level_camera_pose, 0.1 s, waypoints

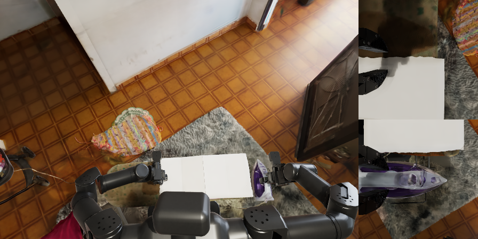R 478 1324 177, 0 100 0, 100 0 3, 39. L -141 1381 199, 0 100 0, 100 0 7, 36. Camera 1410, -2 92 40, 100 2 0
R619831294500600500600500503039 L465845300500600500600500507036

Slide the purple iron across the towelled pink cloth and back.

R619835295500600500600500502000 L465847299500600500600500508036
